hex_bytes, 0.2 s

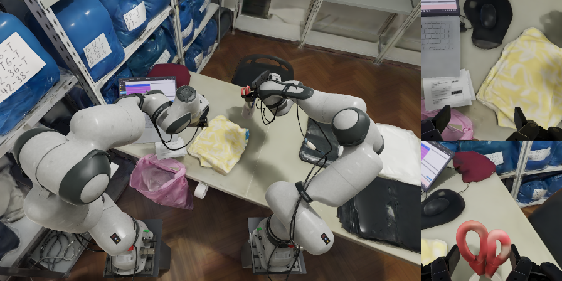R 216 985 911, -56 64 53, 66 -4 75, 71. L -78 925 627, 0 97 26, 100 0 1, 89. Camera 1164, 1 86 52, 100 -1 0

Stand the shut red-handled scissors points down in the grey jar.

7CD7F882B800800800A59800800800800800800000
